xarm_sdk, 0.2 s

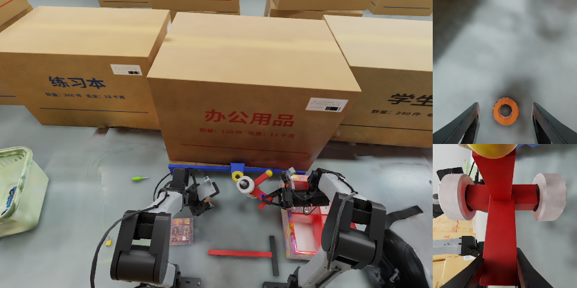R 271 -115 138, 7 92 -37, 26 -38 -89, 28. L 299 101 41, 32 -54 -78, -87 -49 -1, 56. Camera -57 55 863, 62 2 -79, 5 -100 1
right.set_servo_cartesian([271.0, -114.8, 138.1, -112.9, -15.5, 2.3])
right.set_gripper_position(243)
left.set_servo_cartesian([299.1, 101.2, 41.4, -179.0, -39.2, -61.1])
left.set_gripper_position(489)

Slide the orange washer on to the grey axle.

right.set_servo_cartesian([271.0, -115.0, 138.1, -112.9, -15.5, 2.2])
right.set_gripper_position(0)
left.set_servo_cartesian([302.0, 103.0, 31.2, -178.6, -40.0, -61.7])
left.set_gripper_position(486)
